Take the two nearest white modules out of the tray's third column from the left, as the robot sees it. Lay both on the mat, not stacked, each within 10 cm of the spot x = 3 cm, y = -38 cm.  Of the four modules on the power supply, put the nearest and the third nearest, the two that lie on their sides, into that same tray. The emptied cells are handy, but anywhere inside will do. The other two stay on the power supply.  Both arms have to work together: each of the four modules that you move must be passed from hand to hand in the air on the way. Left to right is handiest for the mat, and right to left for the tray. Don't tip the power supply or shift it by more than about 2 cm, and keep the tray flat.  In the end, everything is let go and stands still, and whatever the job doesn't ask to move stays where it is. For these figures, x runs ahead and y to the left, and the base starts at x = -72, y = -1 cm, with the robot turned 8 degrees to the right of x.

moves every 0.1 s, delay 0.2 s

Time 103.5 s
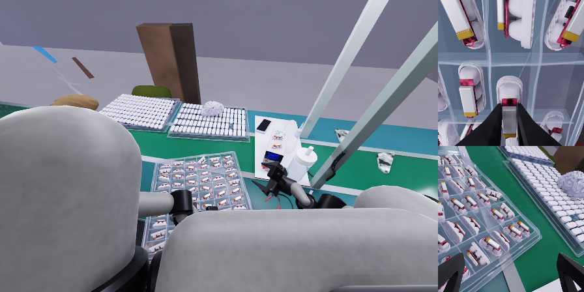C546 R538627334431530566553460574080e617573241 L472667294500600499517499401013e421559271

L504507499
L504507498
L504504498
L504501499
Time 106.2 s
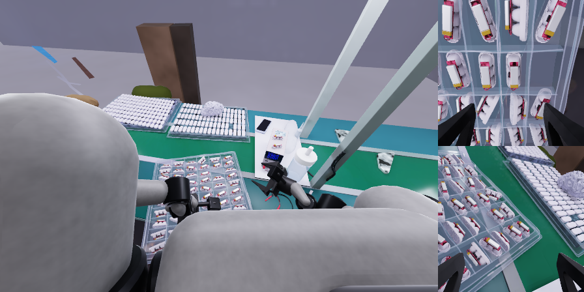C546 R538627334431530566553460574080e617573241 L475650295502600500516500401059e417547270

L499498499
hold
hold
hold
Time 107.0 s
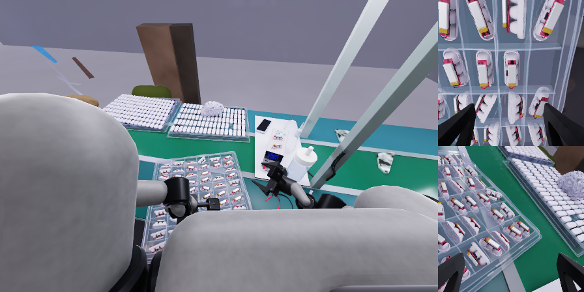C546 R538627334431530566553460574080e617573241 L474650295501600499516499401059e417547270

hold
hold
hold
hold
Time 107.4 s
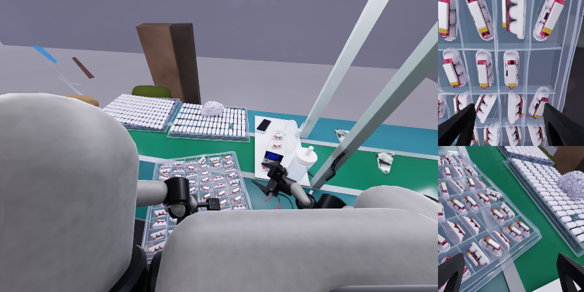C546 R538627334431530566553460574080e617573241 L474650295501600499516499401059e417547270

hold
hold
hold
hold
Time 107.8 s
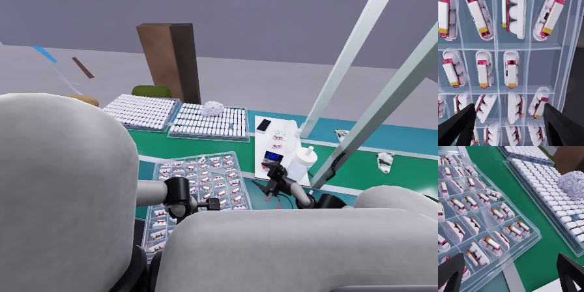C546 R538627334431530566553460574080e617573241 L474650295501600499516499401059e417547270

done
